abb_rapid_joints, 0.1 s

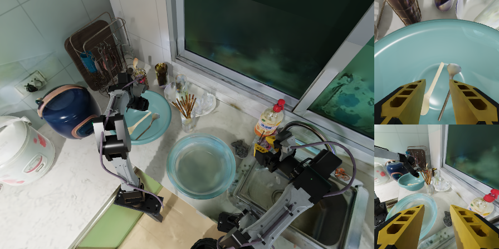R joints -36 59 70 -73 -73 -60, 231 -203 346, 68 69 -26, 71 -70 -1, 45. L joints 21 110 88 -47 12 19, 431 355 111, 41 -7 -91, -3 -100 6, 41. Camera -118 -31 981, 49 13 -86, 24 -97 -1
T_ROB_R: MoveAbsJ [-36.3,58.6,70.3,-73.1,-72.6,-59.9], vmax, fine, tool0;
T_ROB_R: g_MoveTo 44.8;
T_ROB_L: MoveAbsJ [20.7,110.4,88.2,-46.6,12.5,19.2], vmax, fine, tool0;
T_ROB_L: g_MoveTo 41.0;

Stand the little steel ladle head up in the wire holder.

T_ROB_R: g_MoveTo 45.5;
T_ROB_L: MoveAbsJ [17.3,111.5,87.7,-54.8,8.8,30.4], vmax, fine, tool0;
T_ROB_L: g_MoveTo 42.5;
